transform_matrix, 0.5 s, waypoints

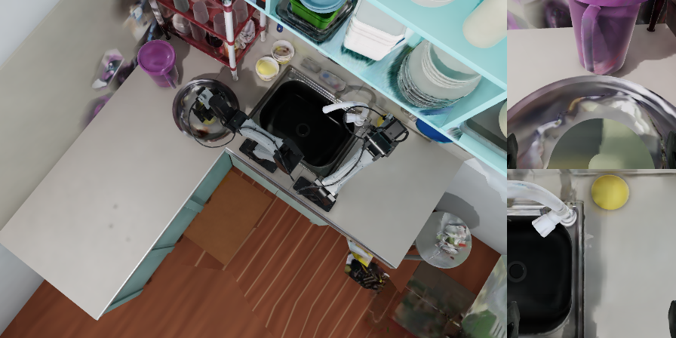R 266 -200 313, 47 0 -88, -1 -100 -1, 98. L 14 479 195, 4 88 -48, 100 -4 0, 98. Camera -307 -30 1656, 14 10 -98, 58 -81 0
right matrix: 0.884 -0.008 0.468 0.266 -0.009 -1.000 0.001 -0.200 0.468 -0.006 -0.884 0.313; gripper: 0.098
left matrix: 0.021 0.999 0.038 0.014 0.476 -0.043 0.878 0.479 0.879 -0.001 -0.477 0.195; gripper: 0.098

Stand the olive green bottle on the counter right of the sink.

left matrix: 0.025 0.999 0.046 0.015 0.493 -0.052 0.868 0.478 0.870 0.001 -0.494 0.188
